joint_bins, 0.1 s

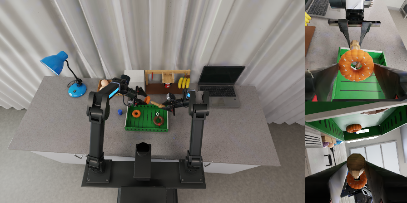R joints -3 137 84 -47 -69 -91, 393 -110 123, -2 93 -37, -98 5 17, 28. L joints -13 132 98 -50 58 -109, 406 0 189, -14 -84 -52, -98 5 18, 63. Camera -133 -39 1094, 50 0 -86, 0 -100 0

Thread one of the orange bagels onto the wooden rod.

128 128 128 128 128 128 0 125 128 126 135 127 123 161
